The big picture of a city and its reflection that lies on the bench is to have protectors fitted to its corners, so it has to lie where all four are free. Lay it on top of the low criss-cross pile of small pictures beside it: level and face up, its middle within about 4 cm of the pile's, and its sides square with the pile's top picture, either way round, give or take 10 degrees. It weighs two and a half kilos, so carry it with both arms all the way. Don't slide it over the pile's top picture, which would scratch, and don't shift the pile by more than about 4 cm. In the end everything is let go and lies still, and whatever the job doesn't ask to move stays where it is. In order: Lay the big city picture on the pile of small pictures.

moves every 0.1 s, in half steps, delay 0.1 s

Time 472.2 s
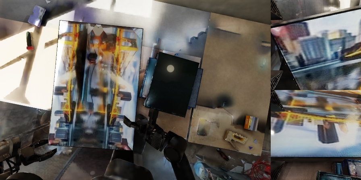C588 R495689211441574531578563498103e568609124 L375694163555583508581449469104e400580147

hold
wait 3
R502494488501496502500 L498500512
R502490478503492503500 L497500520
R504488457509484505500 L496498545502502499500
R504486440512478508500 L496498560501502497500
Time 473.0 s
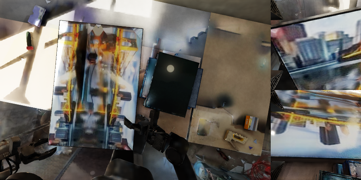C588 R495687208437571530576565505103e573606122 L375693167556583508580449470104e399581148

R508492422513474510500 L496498577503504497500
R508494411515470511500 L499498584503504497500
R509502399515468511500 L503498589503504497500
R510504395515466511500 L508498590503506497500
R510514395515466511500e532466483 L512498584503506497500
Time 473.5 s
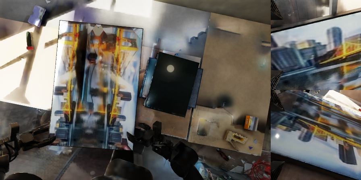C588 R497685187423560521563569535103e587598117 L375693187558581508578447467104e395583154

R510520401515468511500e517476484 L513500577
R506524413510474509500 L512504558
R506526422509478507500 L510506546502504499500
R496526448507484506500 L505512524
R490530463503488503500 L502518510
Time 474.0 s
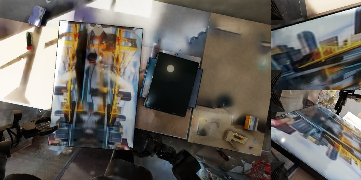C588 R498689168415551510548569555103e591594116 L377694199559580507576447464104e394585159

R478524489503494503500 L506522500500500496500
R475520501 L509522501501500493500
R472516505 L513522501501498491500
R470516506 L518520502500500489500
R472516505 L520514503501500487500
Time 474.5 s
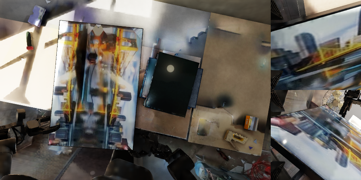C588 R493694165414550507544569557103e586597117 L380699199564577508573443463104e394590165

R474514506 L519510503502500488500
R481510506 L514506503501498491500
R486508503 L510502503501500493500
R494504502 L503502503
R496502501
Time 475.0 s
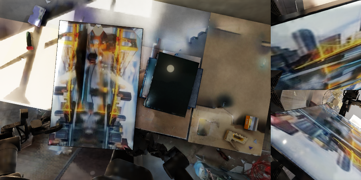C588 R489697165414550507544569557103e583600118 L383700199570571509568437463104e394594171

hold
hold
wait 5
R502502499506498500500 L499500498503502501500
R502502499512494497500 L499500496507506501500
R503504492516490498500 L494500491512512502500
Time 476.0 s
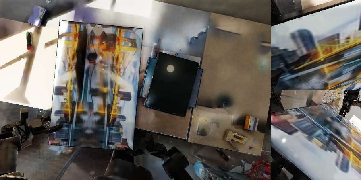C588 R488698166414550508544566561103e582601118 L383700200570571509567438459104e394594173

R505504491521488498500 L494502491513514501500
R506506489516488498500 L494502496512512502500
R505504491513490499500 L497502499509508501500
R505502496506496500492 L498502501504504500492
R503502497502500499492 L499502503502500499492
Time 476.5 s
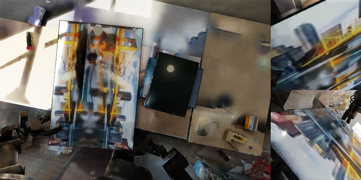C588 R489698165414550508539556573103e583601119 L382700198570571508563443448104e394595177

R501502497500500500484 L501500502500500500484
R502502495498500501484 L501502502501498502484e499496492
R500500496498498501484 L501504504501498502484
R500502496499498498492 L501506504501498502485
R500502496499500498492 L501506504501500502492
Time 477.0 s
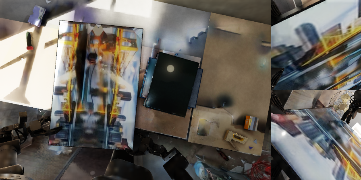C588 R489698165414550508539556573096e583601119 L382700197571570508563443448096e393595176

R500502496502500499492 L501506504503500501492
R501496497 L501500504503500501492
R501490497 L501494504
R499486498 L501490504
R496482501 L499486507
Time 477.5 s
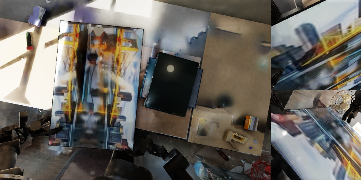C588 R490698164414551507539557572096e584600118 L383699197570571507563443448096e393594175

R494482507 L496488510
R492484507 L496490510
R493486509 L494490513
R491486510 L495490515
R492486512507498501490 L493490516
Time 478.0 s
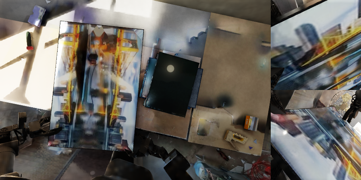C588 R489696163414551507540557572096e585599118 L382698197570571507563442448095e393593172

R490486513507498501490 L493490516506498500490
R488484513507498501490 L491488516506498500490
R489484515507500501490 L491490516506500500490
R487482516509500501490 L490488519506500500490
R488482518509500501490 L491488521507500501490e487486501
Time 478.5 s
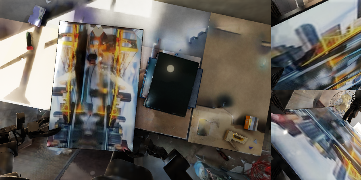C588 R489696163414551507540557572096e585599117 L381697196571570508563442448095e393592172

R488476520509498501490 L491482521507500501490e487480490
R490470519509498501490 L494476511
R490462517509498501490 L496470510
R490458519509498501490 L497464514
R492454518510498503490 L498460512
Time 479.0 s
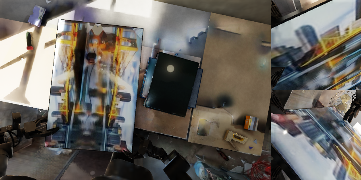C588 R487691164414551507540557572096e586597116 L380692198570571509564443448094e390587167

R493450516510498503490e509482484 L500456511
R493446516509498501490e510480483 L500452511
R493444516509498501490 L500450511
R493442516511498500490 L501450513
R493442516509498501490 L500450511
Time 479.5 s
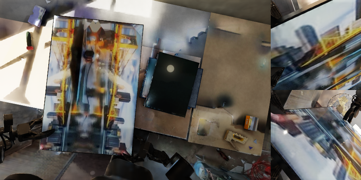C588 R487683164414551507540557572096e589593114 L379683198570571509564444448094e389580160

R493444516510498503490 L500452511
R495448515510500503490 L503452512
R495452515509500501490 L503456514e490462485
R495454515509498501490 L501460513e489464489
R494458517507498501490 L501466513
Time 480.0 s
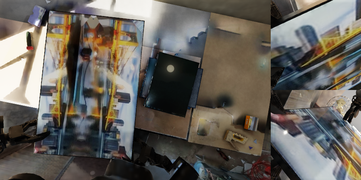C588 R487673164414551507540557572096e593589112 L379674198570571509564444448094e388572155

R495462515507498501490 L503468512
R496468517510500503490 L504474516506502500490
R496474517510500503490 L504480516506502500490
R496480517509498501490 L501486514
R495482519509498501490 L502490516
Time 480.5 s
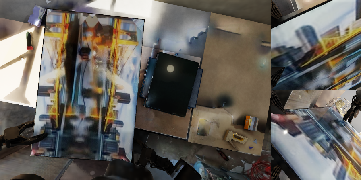C588 R487669163414551507540557572096e595587112 L379670197570571509564444448094e387568153

R495482519509500501490 L503492518506502498490
R495484519509500501490 L503492518506502498490
R497484519510500503490 L503492518506502500490
R497484519510498503490 L504492516506502500490
R497486519509498501490 L504490516506502500490
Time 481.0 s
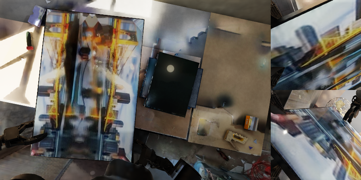C588 R487669163414551507540557572097e595586112 L379670197570571509564443448093e387568153

R497484519509498501490 L502490516506502500490
R495484519509500501490 L503492518506502500490
R495484519509500501490e493500494 L503492518506502498490
R495484519509500501490 L503492518506502498490
R495486519510500503490 L503492518506502500490
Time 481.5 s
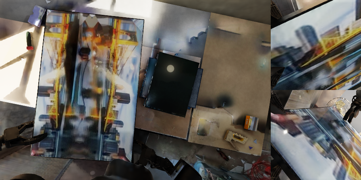C588 R487669163414551507540558571097e595586111 L379670197570571509564443448093e387568153

R497486520512498502490 L503492518506502500490
R497486520511498500490 L503490518506502500490
R495484519509498501490 L502490516506502500490
R495484519509498501490 L502492516506502500490
R496486521511500500490 L503492518506502500490
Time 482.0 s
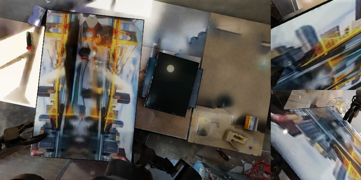C588 R487669163414551506540558572097e594586111 L379670197570571509564443449093e387568153

R496484521512500502490 L503492518506502500490
R496484521512500502490 L503492518506502500490
R497484520509500501490 L503492518506502500490
R497486519509500501490 L505492517506502500490
R497486520509500501490 L505492517506502500490
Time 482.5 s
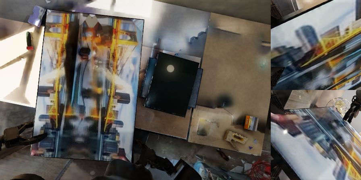C588 R487669163414551507540557572097e594586111 L379669197570571509564443448093e387568153

R495484519510498503490 L501492514
R494484517510498503490 L501494513
R494484517510498503490 L501494513
R494484517509498501490 L501494513
R494484517509498501490 L501494513
R498482518510500503490 L507492512
R504480516510500503490 L511490511
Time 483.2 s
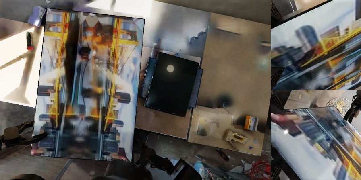C588 R487669164414551507540557572097e595586111 L380669198570571510564444448093e387567153

R514478514510500503490 L521490509504502499490
R521478509509500501490 L527492504
R532478511509500501490 L539492506503502501490
R541480512511500500490 L546492507
R549480509509500501490 L554492506502504499490
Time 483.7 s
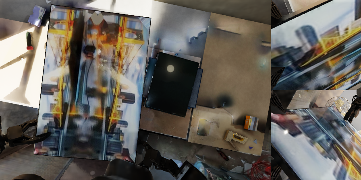C588 R495667163415551509541556572097e600580112 L388667200570570510563445445093e389565149

R552482507510500503490 L561494506
R562486505509500501490 L569496507503504501490
R569488505508500499490 L576498506
R575488505506502500490 L582500506500504500490
R579488503507502501490e530454512 L585500507500504500490
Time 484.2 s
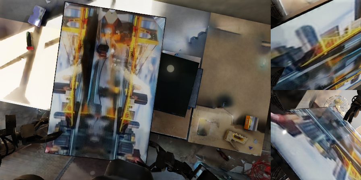C588 R512666162415551512543555571097e609570115 L406666202571570508561445443093e392561144

R583490503509502501490e527454515 L589500508501504502490
R587490506508502499490 L592500509501506502490
R588492506508500499490 L594500510
R590494505508500499490 L598500508500506500490
R593494506507500497490 L599500510
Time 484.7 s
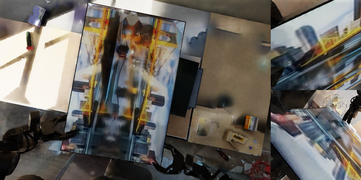C588 R531666160415550516545556569097e616561119 L427666204571570506559445441093e394561141

R595494505507502497490 L601498511502506499490
R597494505507502497490 L601498511502506499490
R597496506507502497490 L602498513502506499490
R596498509507500497490 L600498514
R594498510507500497490 L601498516502506499490
